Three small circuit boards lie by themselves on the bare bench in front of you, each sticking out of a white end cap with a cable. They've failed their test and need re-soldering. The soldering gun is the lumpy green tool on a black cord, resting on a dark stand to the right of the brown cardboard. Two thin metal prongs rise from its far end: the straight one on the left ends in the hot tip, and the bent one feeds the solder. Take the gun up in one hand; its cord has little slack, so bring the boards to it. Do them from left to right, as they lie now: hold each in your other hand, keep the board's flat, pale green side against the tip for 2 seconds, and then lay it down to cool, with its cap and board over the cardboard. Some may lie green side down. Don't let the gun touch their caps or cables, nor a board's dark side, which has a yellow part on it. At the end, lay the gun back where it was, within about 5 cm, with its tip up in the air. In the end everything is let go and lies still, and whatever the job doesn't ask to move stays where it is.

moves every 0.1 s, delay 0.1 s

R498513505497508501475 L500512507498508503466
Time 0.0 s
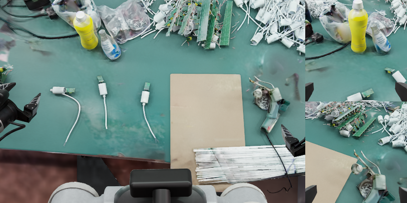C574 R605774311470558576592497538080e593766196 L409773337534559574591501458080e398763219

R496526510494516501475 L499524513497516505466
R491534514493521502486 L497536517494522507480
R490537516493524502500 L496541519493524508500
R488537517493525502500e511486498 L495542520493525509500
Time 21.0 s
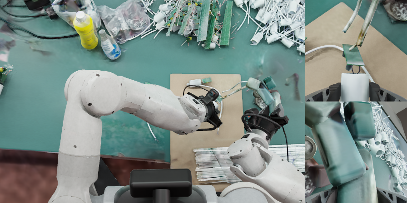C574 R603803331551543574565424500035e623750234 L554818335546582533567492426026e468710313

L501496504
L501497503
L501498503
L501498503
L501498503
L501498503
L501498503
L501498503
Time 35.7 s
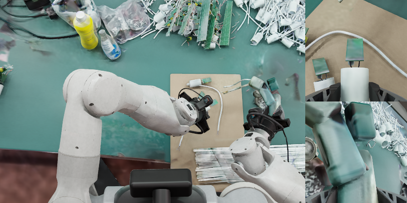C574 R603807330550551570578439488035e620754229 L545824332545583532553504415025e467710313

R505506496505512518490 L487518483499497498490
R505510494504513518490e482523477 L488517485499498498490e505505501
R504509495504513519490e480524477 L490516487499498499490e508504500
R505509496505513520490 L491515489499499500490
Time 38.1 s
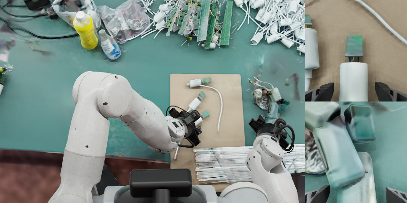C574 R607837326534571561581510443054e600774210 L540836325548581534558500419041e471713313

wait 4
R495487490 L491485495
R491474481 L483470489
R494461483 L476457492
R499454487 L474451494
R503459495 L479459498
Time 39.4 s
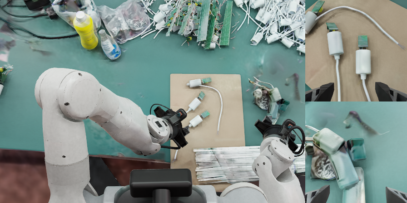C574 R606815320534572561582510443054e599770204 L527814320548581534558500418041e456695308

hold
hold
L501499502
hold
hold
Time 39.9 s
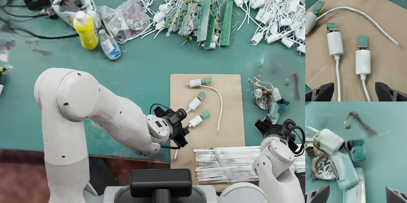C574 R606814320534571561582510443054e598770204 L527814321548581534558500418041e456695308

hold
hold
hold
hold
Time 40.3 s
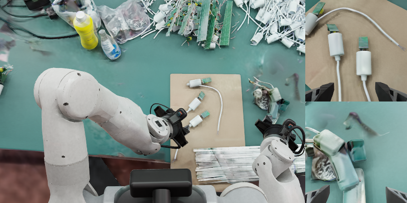C574 R606814320534571561582510443054e598770204 L528814321548581534558500419041e456695308

hold
hold
hold
hold
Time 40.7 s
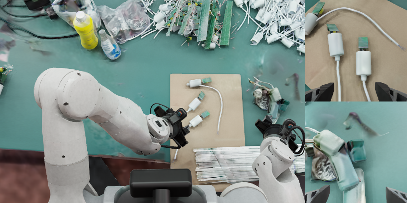C574 R606814320534571561582510443054e598770204 L528814321548581534558500419041e456695308

hold
hold
hold
hold
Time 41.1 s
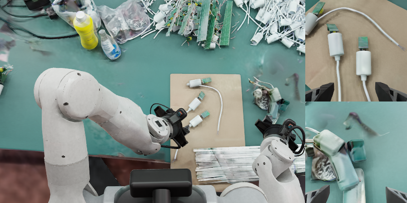C574 R606814320534571561582510443054e598770204 L528814321548581534558500419041e456695308

done
